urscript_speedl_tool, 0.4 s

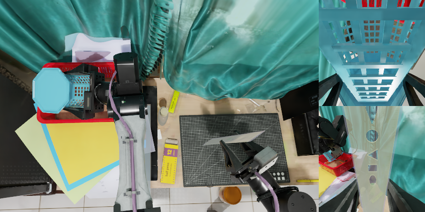R 206 555 65, -54 2 84, 84 -1 54, 39. L -213 569 193, -98 18 9, -2 32 -95, 86. Camera 768, 5 96 26, 100 -5 0

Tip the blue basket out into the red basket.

speedl(in_tool([0.000, 0.000, 0.000, 0.00, 0.00, 0.00]), a=5) # right
rq_move(175) # right
speedl(in_tool([-0.060, 0.045, 0.011, 0.11, 0.15, -0.50]), a=5) # left
rq_move(39) # left
